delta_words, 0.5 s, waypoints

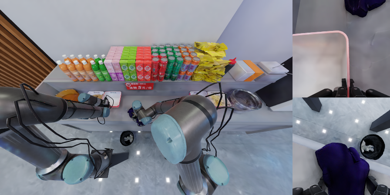R -74 870 292, 0 100 0, -95 0 -33, 75. L -395 806 398, 25 94 21, 0 22 -98, 5. Camera 877, 0 84 54, 100 0 0

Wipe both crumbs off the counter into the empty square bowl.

R right 2 away 54 ccw 21 close 12 L right 2 up 6 near 1 close 5
